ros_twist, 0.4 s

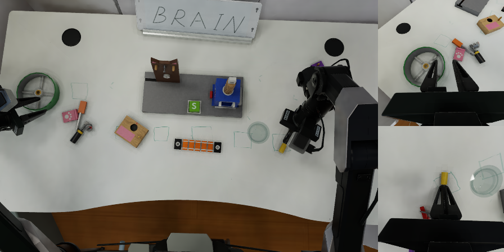R 325 -262 18, -45 23 -86, 45 89 1, 7. L 390 436 58, 46 -68 -57, -82 -57 1, 39. Camera 195 14 951, 17 1 -99, 3 -100 0

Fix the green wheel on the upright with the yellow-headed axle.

right_twist: {linear: {x: 0.000, y: 0.002, z: 0.001}, angular: {x: 0.00, y: 0.00, z: 0.01}}
right_gripper: {position: 0.021}
left_twist: {linear: {x: -0.001, y: 0.000, z: -0.038}, angular: {x: 0.01, y: -0.01, z: -0.15}}
left_gripper: {position: 0.025}
